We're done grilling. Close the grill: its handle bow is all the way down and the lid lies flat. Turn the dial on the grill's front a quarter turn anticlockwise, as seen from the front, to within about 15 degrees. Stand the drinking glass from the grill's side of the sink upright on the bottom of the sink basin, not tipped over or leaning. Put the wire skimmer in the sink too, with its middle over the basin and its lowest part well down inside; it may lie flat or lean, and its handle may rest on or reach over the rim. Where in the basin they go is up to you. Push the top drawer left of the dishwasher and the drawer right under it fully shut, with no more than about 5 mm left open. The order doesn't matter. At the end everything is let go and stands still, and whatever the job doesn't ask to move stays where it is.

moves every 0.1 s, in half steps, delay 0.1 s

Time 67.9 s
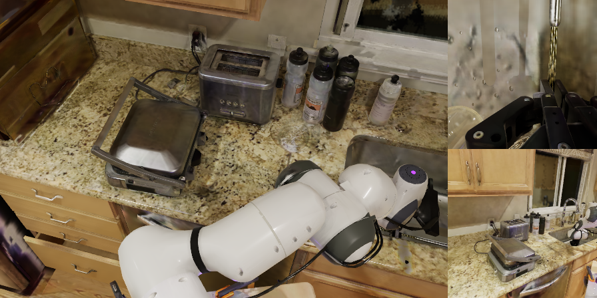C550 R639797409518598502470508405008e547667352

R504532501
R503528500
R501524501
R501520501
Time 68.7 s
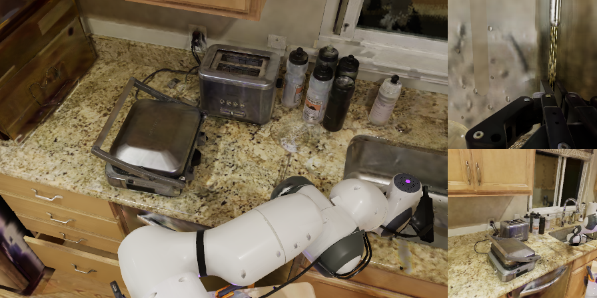C550 R640806409519598502470508405008e545679352

R500516500
R501510501
R501506501
hold
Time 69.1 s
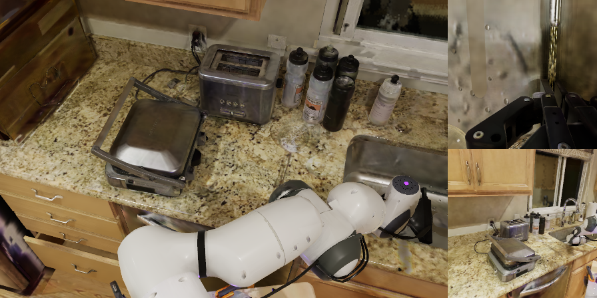C550 R640808409519598502470508405008e545682352

hold
R499502501500500500526
R499502501500500500526
R500502500500500500524
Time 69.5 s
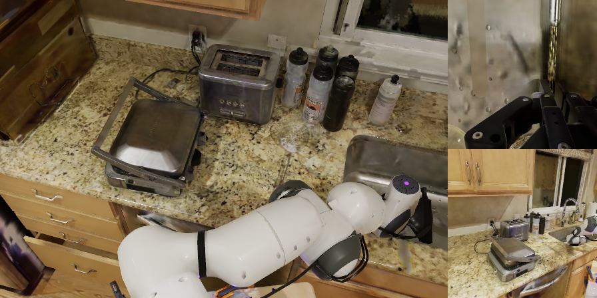C550 R640808409519598502470508405020e544682352

R500502497500500500515
R500502497500500500505
hold
hold
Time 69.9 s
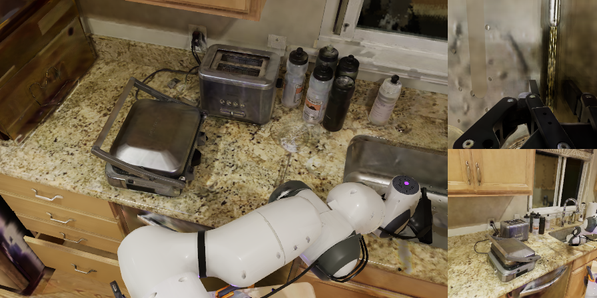C550 R640809409519598502470508405034e545681352

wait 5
R500462500
R501424501
R500390503499500501540
R497388503499500501540
R496398504499500501540
